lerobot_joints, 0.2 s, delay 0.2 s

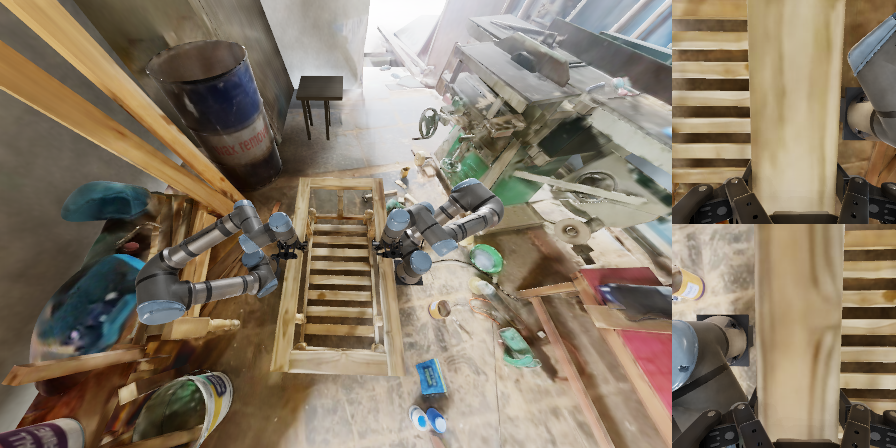R joints 29 -46 -120 -104 93 -62, 17 -242 487, -5 -3 -100, -1 100 -3, 70. L joints -147 -51 -119 -100 90 -237, 10 202 485, 1 0 -100, 0 100 0, 73. Camera -329 -19 1390, 49 2 -87, 3 -100 -1
{"right_j1.pos": 28.6, "right_j2.pos": -46.0, "right_j3.pos": -119.8, "right_j4.pos": -104.5, "right_j5.pos": 93.0, "right_j6.pos": -62.4, "right_grip.pos": 80, "left_j1.pos": -146.8, "left_j2.pos": -51.2, "left_j3.pos": -118.9, "left_j4.pos": -99.5, "left_j5.pos": 90.4, "left_j6.pos": -237.5, "left_grip.pos": 83}

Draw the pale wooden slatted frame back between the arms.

{"right_j1.pos": 28.3, "right_j2.pos": -45.7, "right_j3.pos": -120.6, "right_j4.pos": -103.2, "right_j5.pos": 92.9, "right_j6.pos": -62.6, "right_grip.pos": 61, "left_j1.pos": -146.6, "left_j2.pos": -50.9, "left_j3.pos": -119.4, "left_j4.pos": -98.3, "left_j5.pos": 90.3, "left_j6.pos": -237.3, "left_grip.pos": 65}
